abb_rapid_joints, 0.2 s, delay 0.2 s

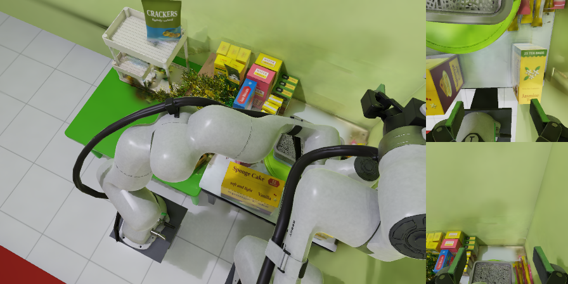R joints 0 -61 -4 -130 0 134 -2, 370 -290 741, 91 0 -42, 0 -100 0, 91. L joints -24 25 -45 -100 20 117 -75, 285 -329 227, 0 -1 -100, 2 -100 1, 91. Camera -68 -78 1239, 35 17 -92, 43 -90 0
T_ROB_R: MoveAbsJ [0.5,-61.4,-4.4,-129.9,-0.2,133.8,-1.8], vmax, fine, tool0;
T_ROB_R: g_MoveTo 90.8;
T_ROB_L: MoveAbsJ [-24.3,25.2,-45.4,-100.0,19.7,117.3,-75.2], vmax, fine, tool0;
T_ROB_L: g_MoveTo 90.8;

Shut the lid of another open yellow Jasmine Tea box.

T_ROB_L: MoveAbsJ [-15.3,11.6,-48.3,-110.4,10.6,117.8,-68.4], vmax, fine, tool0;
T_ROB_L: g_MoveTo 90.7;
